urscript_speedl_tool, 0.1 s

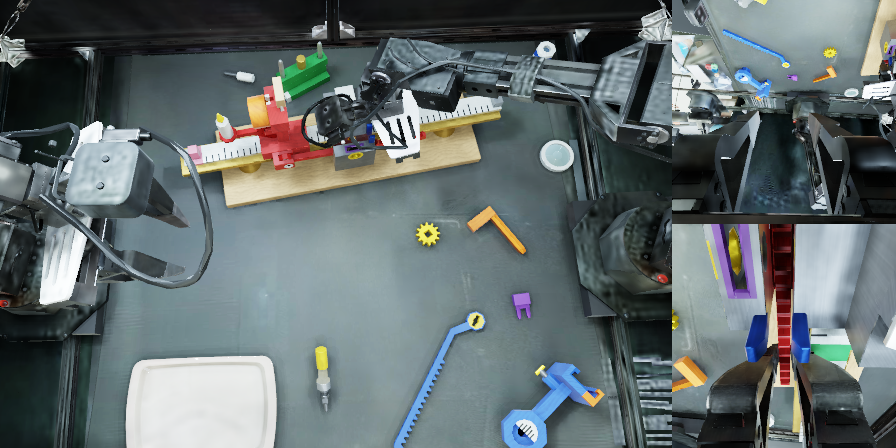R 103 804 370, 16 99 0, -19 3 98, 9. L -154 504 122, 63 77 -8, 2 9 100, 38. Camera 885, 0 96 27, 100 0 0

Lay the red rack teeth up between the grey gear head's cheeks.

speedl(in_tool([0.008, 0.002, -0.002, 0.00, 0.00, 0.00]), a=5) # right
rq_move(255) # right
speedl(in_tool([0.000, 0.000, 0.000, 0.00, 0.00, 0.00]), a=5) # left
rq_move(104) # left
